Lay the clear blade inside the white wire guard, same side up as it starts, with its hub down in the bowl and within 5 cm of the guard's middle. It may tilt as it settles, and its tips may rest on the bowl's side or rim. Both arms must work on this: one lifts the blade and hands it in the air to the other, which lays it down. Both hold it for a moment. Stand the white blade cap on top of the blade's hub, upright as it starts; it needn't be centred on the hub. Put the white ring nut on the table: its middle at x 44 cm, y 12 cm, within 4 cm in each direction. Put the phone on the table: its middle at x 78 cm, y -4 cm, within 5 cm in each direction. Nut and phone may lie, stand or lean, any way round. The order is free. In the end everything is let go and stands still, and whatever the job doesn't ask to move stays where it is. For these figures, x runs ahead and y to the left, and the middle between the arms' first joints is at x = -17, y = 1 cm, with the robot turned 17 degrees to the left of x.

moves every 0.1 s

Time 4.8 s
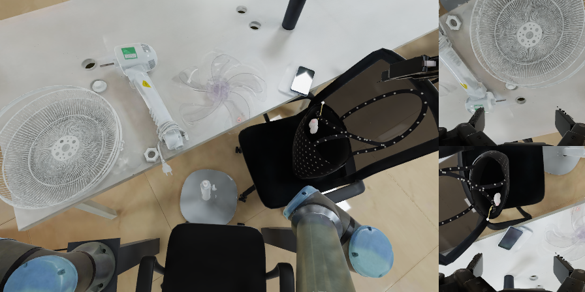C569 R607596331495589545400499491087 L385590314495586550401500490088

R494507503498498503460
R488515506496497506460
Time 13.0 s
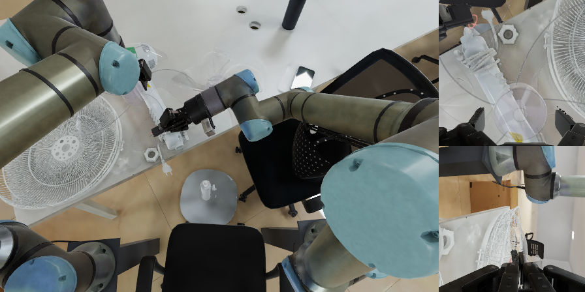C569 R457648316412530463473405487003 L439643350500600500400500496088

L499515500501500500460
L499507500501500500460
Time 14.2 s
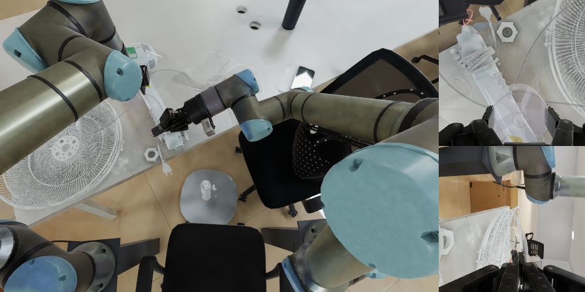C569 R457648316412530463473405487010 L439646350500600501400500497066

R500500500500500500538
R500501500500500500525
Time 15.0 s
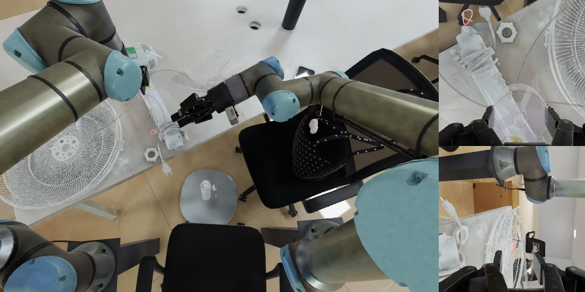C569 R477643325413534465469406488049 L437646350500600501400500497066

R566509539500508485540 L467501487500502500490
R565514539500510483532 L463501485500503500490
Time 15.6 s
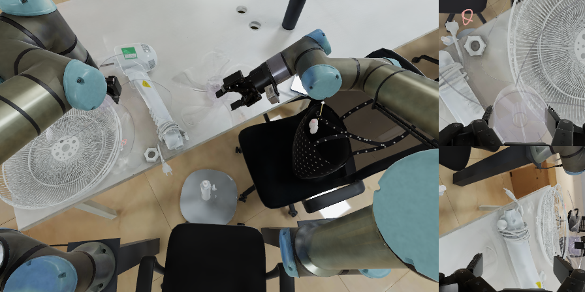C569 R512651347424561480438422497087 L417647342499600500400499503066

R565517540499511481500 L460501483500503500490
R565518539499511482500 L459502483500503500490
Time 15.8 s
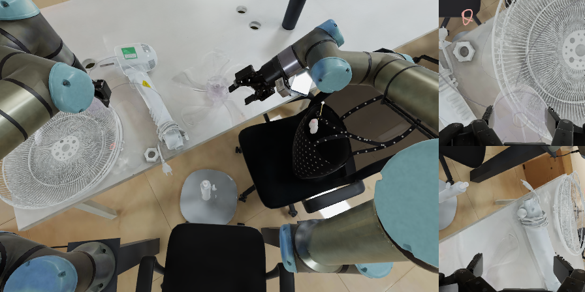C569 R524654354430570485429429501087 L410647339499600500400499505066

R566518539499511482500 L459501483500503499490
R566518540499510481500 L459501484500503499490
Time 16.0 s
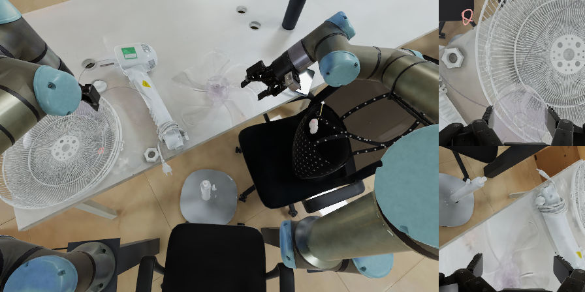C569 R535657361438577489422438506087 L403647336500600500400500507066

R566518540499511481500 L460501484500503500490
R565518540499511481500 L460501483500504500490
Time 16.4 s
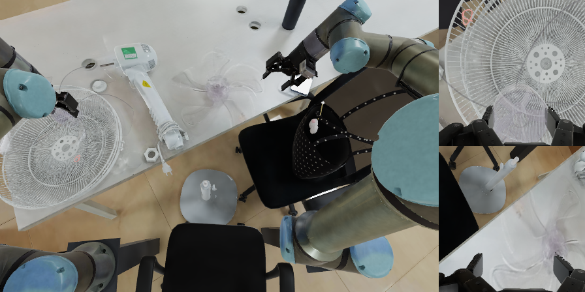C569 R559663376457590495411458518087 L388648330500600500401500511066

R566517538499510481500 L460502483500503500490
R566517539499511482500 L459502483500503500490
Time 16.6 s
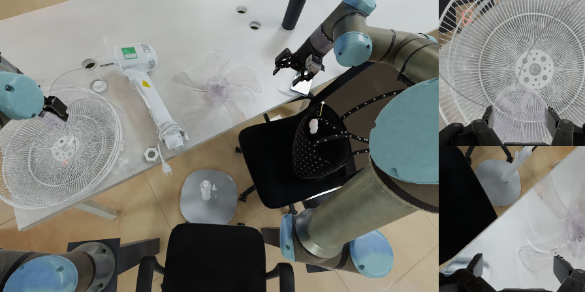C569 R570666383468595498408469523087 L381648327500600500401500514066

R566518539499511482500 L460505483500503500490
R566518539499511482500 L461508484500503500490
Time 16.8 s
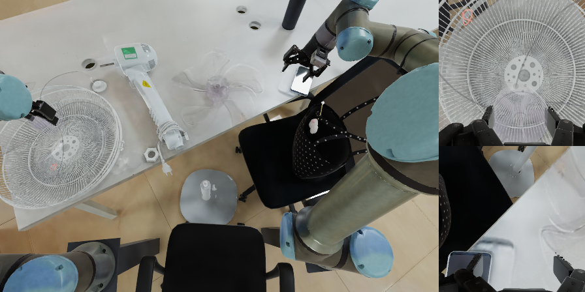C569 R582668390479598499407480530087 L374649324500600500401500516066

R562520536499510482500 L462514484500503500490
R559522534499509483500 L463518485500502500490
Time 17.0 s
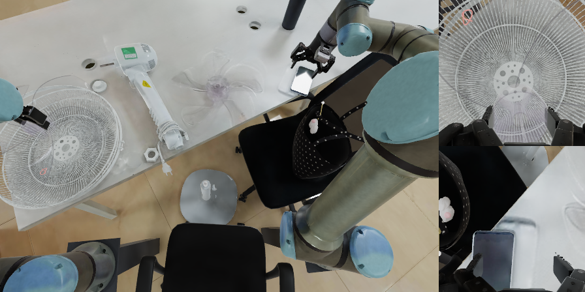C569 R593672397490599500407490535087 L367652321500600500402500517066

R544534525500507487500 L470521487500502500490
R531544517500505491500 L475519489
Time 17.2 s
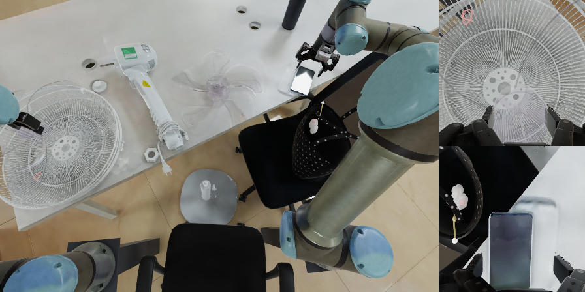C569 R601677402498600501408498539087 L362655319500600500402500519066

R514545506500503496500 L487512493
R507537501 L494505496
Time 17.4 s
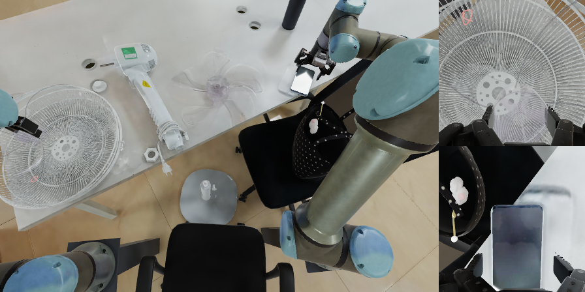C569 R603685403500600501409500541087 L360657318500600500402500519066

R501521498
R501511498
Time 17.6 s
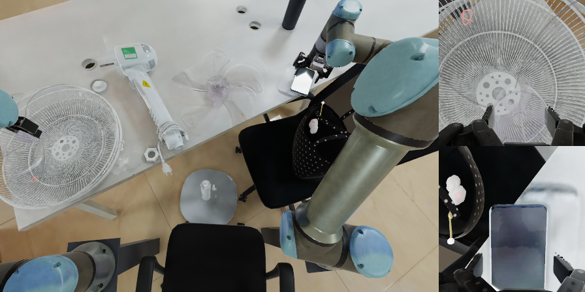C569 R603688403500600501409500541087 L360657318500600500402500519066

R501503499
R501503498
R501503498
R501502499
R501502499
R501502499
R501502499
R501502499
R501502499
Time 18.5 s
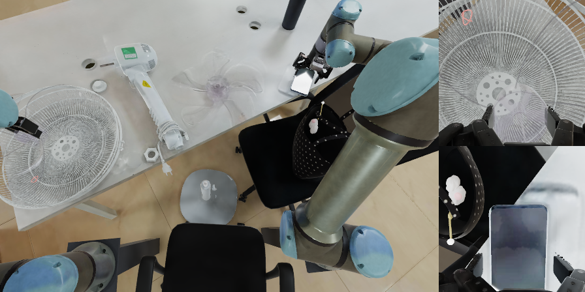C569 R603689403500600501409500541087 L360657318500600500402500519066

R501501499
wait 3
R499506501 L500511501
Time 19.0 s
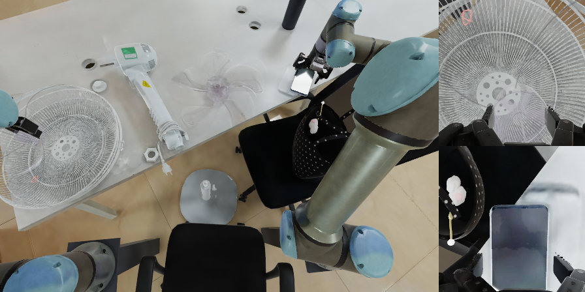C569 R603689403500600500409500541087 L360658318500600500402500519066

R498512503 L500521501
R498515503 L500527501
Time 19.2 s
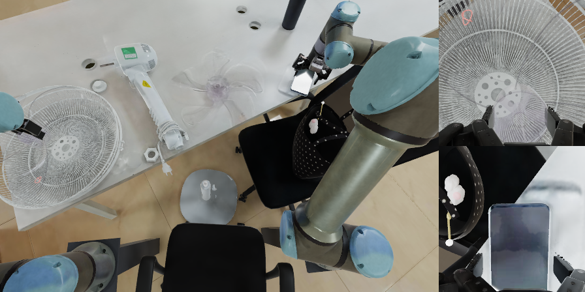C569 R603691403500600500409500541087 L360662318500600500402500519066

R498513502 L500524501
R499508501 L500520501
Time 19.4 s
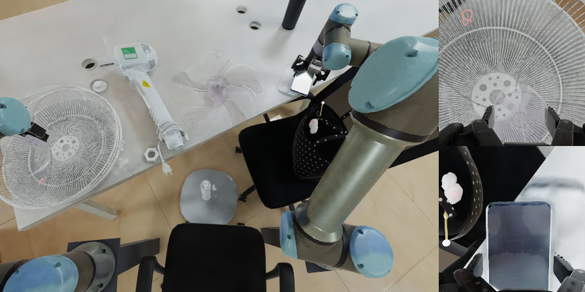C569 R603693404500600500409500541087 L360666318500600500402500519066

R499507500 L500517501
R499504499 L500510500500500500522
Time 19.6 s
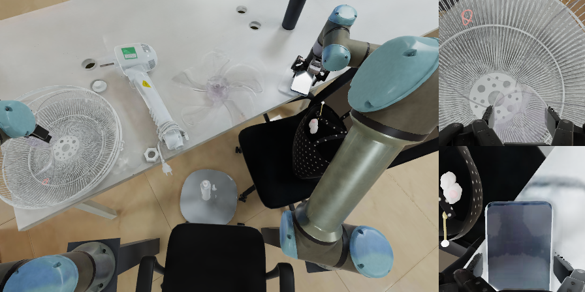C569 R603694404500600500409500541087 L360668318500600500402500519066

R499503499 L500505500500500500522
R499501499500499500460 L500501500500500500522
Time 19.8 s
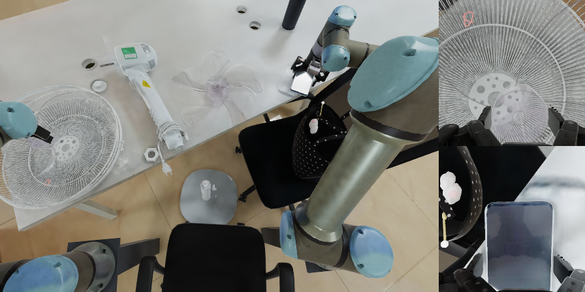C569 R603695404500600500409500541087 L360669318500600500402500519079

R499501500500499500460 L500501500500500500515
R499501500500499500460
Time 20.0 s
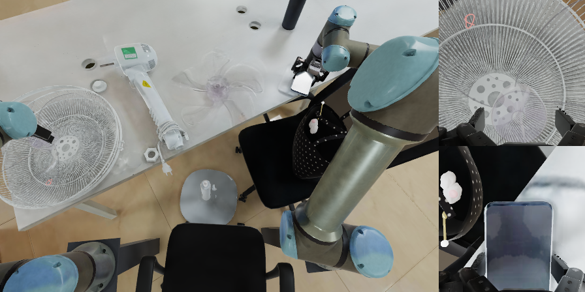C569 R603695404500600500409500541081 L360669318500600500402500519088

R499501500500500500460
R499501499500500500460
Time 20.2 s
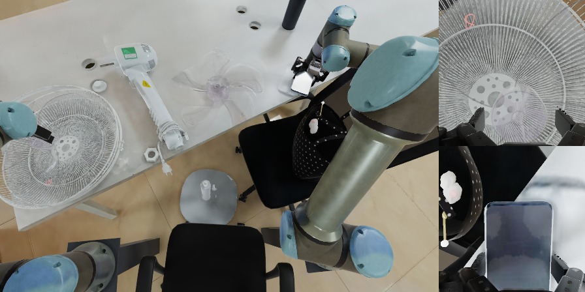C569 R603695404500600500409500541081 L360669318500600500402500519088

R499501499500500500460
R499491500 L500490501
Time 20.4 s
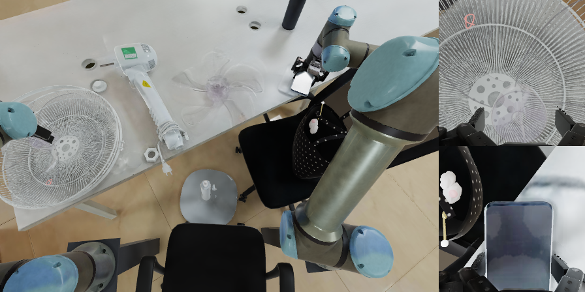C569 R603695404500600500409500541081 L360669318500600500402500519088

R499482500 L501481502
R495467506 L504471512500500500489
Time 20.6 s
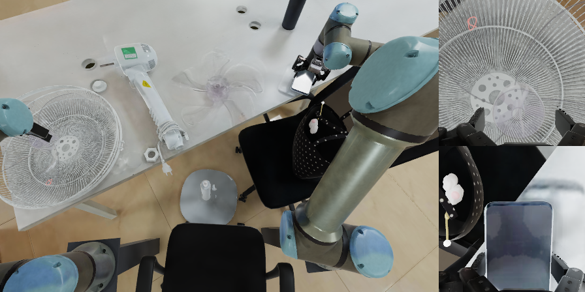C569 R603691404500600500409500541081 L360665318500600500402500519088

R491461512 L507471522500501500489
R481466526 L513481541500501500490
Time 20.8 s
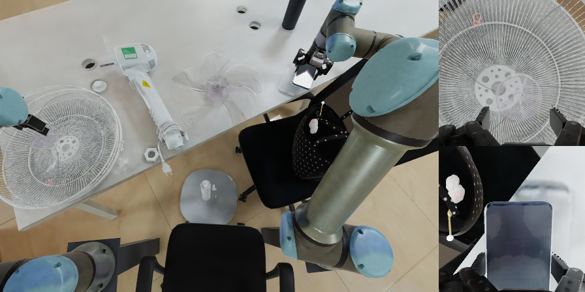C569 R601684406500600500409500541081 L361660323500600500402500519077

R475478536 L517494553
R466491549 L522503564
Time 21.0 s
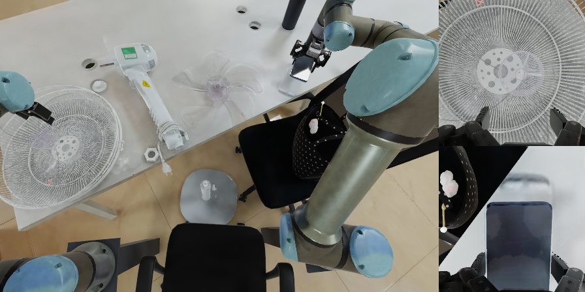C569 R597680413500600500409500541081 L364659333500600500402500519077

R462497554 L522505568
R458500558 L523506569
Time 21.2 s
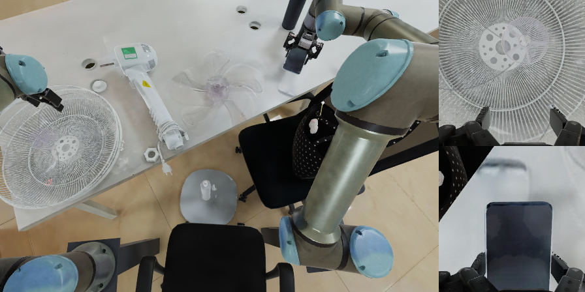C569 R590680423500600500409500541081 L368660346500600500402500519077

R458500558 L523507569
R458501558 L523506569
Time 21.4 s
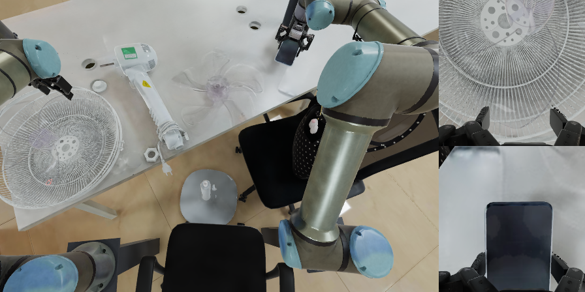C569 R582680434500600500409500541081 L372661358500600500402500519077

R459502558 L523507569
R462509553 L522508566
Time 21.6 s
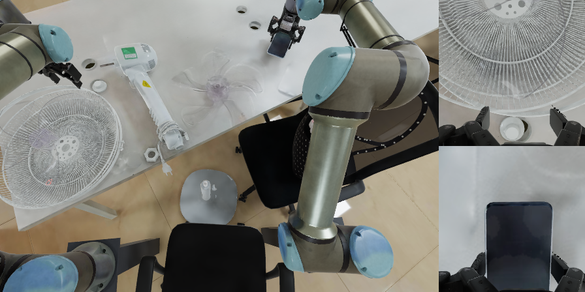C569 R575680444500600500409500541081 L376663371500600500402500519077

R465515548 L521511562
R474518535 L516521548
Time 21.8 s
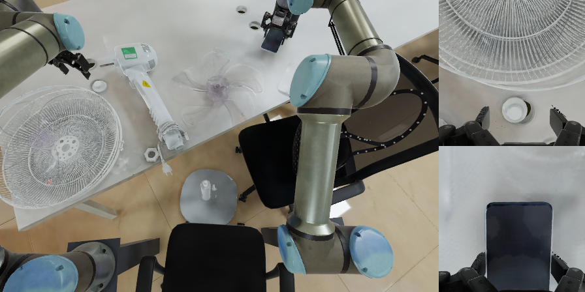C569 R569683453500600500409500541081 L380665382500600500402500519077

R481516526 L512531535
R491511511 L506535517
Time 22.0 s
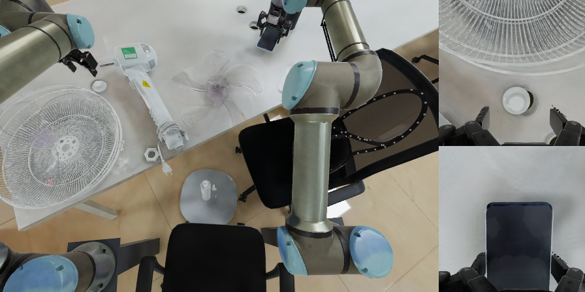C569 R567686457500600500409500541081 L381671387500600500402500519077

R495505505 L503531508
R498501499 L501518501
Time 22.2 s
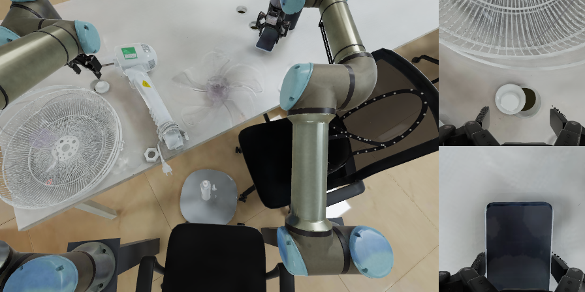C569 R566687457500600500409500541081 L382676388500600500402500519077

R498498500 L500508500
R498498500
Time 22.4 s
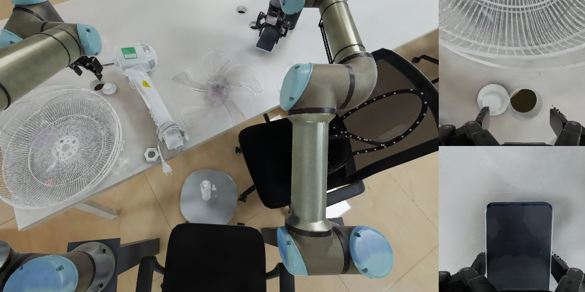C569 R566687457500600500409500541081 L382677388500600500402500519077

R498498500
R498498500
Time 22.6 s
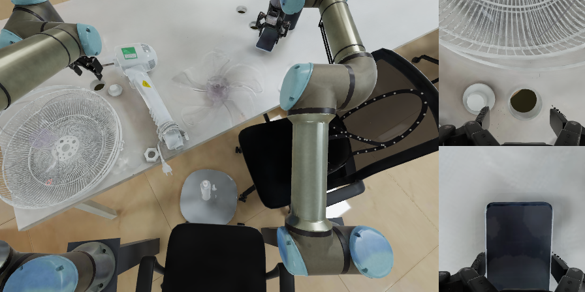C569 R566687457500600500409500541081 L382677388500600500402500519077

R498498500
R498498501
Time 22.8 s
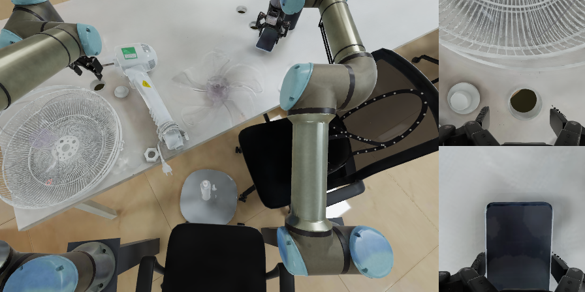C569 R566687457500600500409500541081 L382677388500600500402500519077

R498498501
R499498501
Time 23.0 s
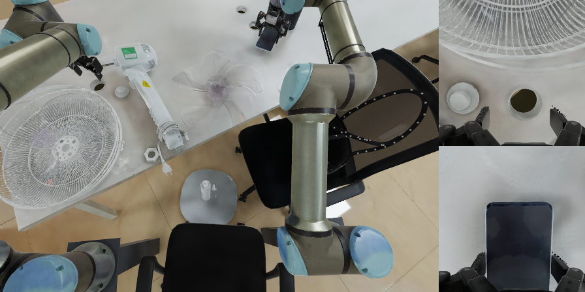C569 R566687457500600500409500541081 L382677388500600500402500520077

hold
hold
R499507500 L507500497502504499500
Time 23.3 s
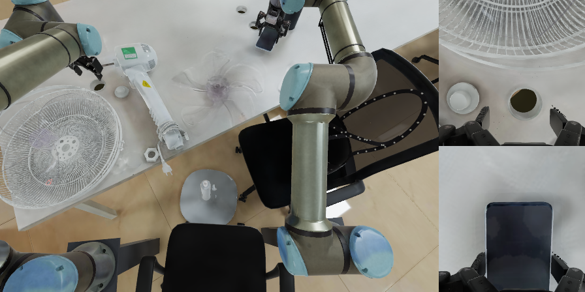C569 R566687457500600500409500541081 L382677388500600500402500520077

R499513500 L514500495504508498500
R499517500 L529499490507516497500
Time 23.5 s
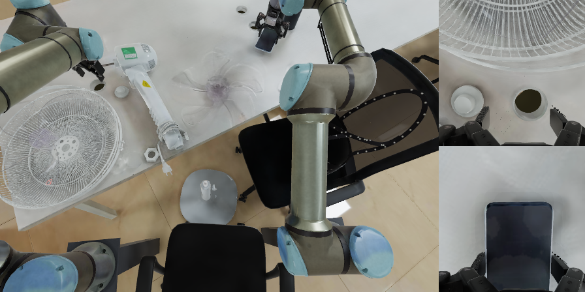C569 R566689457500600501409500541081 L385677387501600502403501526077

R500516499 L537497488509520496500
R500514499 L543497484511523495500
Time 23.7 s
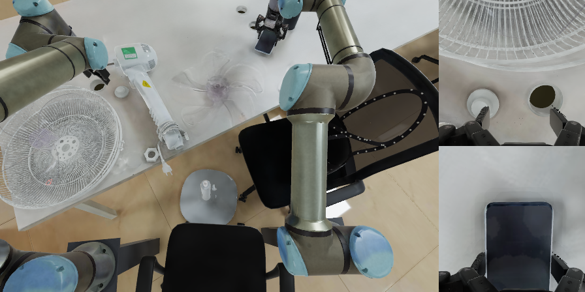C569 R566692457500600500409500541081 L392677385504600508408501539077

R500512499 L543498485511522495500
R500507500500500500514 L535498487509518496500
